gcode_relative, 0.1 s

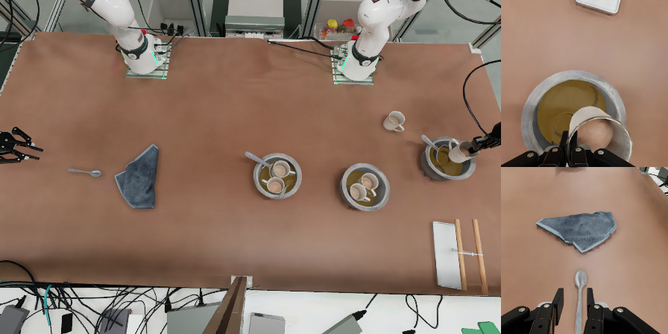R 560 -758 189, 9 71 -70, 99 -11 1, 30. L 501 835 188, 8 -4 -100, 13 -99 5, 7. Camera 881 24 1037, -32 -1 -95, -3 100 0

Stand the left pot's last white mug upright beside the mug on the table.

T1 G91 G1 X0.0 Y0.0 Z0.0 A0.0 B0.0 C0.0 S30.5
T2 G91 G1 X-26.9 Y-6.0 Z-0.2 A-0.6 B0.4 C-5.0 S0.0
